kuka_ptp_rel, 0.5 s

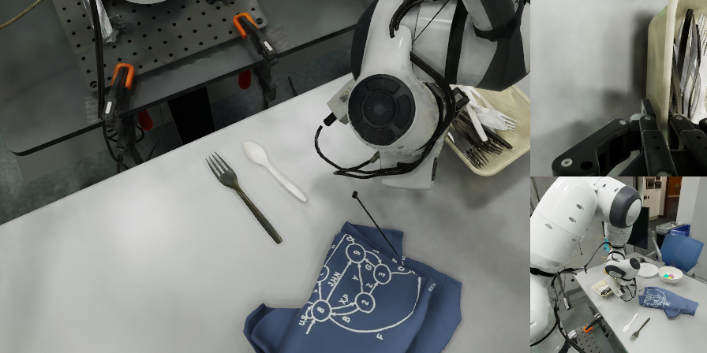R joints -2 42 31 -129 61 165 -49, 410 310 35, -12 54 -83, -16 82 55, 10. Camera 628 -82 808, -31 14 -94, 41 91 0

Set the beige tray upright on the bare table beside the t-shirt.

PTP_REL {A1 0.25, A2 -0.06, A3 -0.26, A4 0.12, A5 0.08, A6 -0.16, A7 0.03}
GRIP(10.1)
